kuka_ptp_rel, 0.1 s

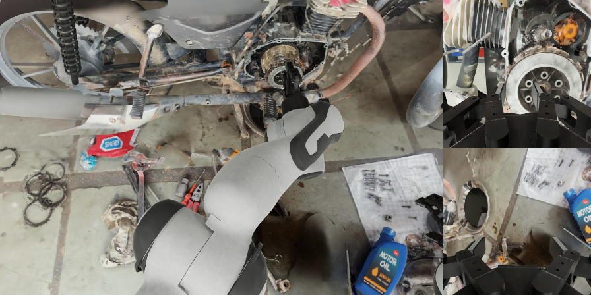R joints -7 -61 -47 -161 -17 133 -12, 291 -459 437, 55 10 -83, -75 -38 -55, 85. L joints -42 29 7 -97 125 131 -96, 725 -176 458, 100 4 0, 0 0 -100, 36. Camera 79 53 1233, 46 -3 -89, -3 -100 2

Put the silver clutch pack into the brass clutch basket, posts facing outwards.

L: PTP_REL {A1 0.39, A2 1.11, A3 0.15, A4 1.08, A5 0.41, A6 0.36, A7 -0.42}
L: GRIP(0.3)
